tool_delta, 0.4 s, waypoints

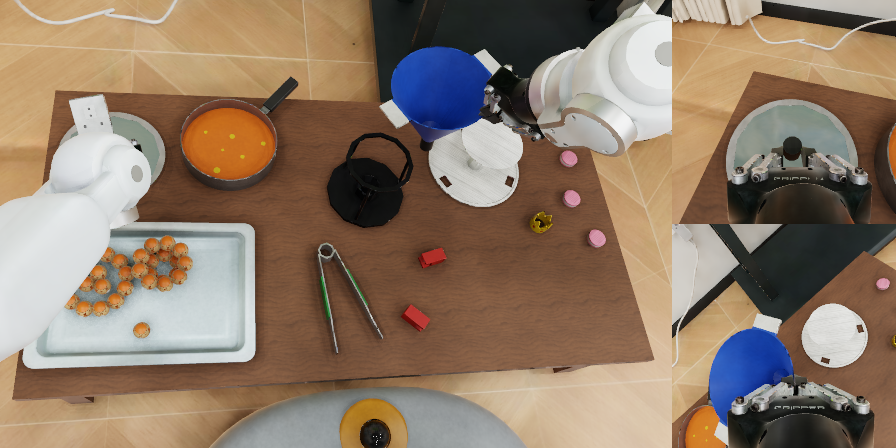R 298 563 434, 1 87 49, 80 30 -53, 1. L -221 819 474, -21 79 58, 94 0 34, 22. Camera 1068, 16 90 41, 98 -18 0

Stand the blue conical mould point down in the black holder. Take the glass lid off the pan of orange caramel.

R452481507508494520499 L499501500500500500484
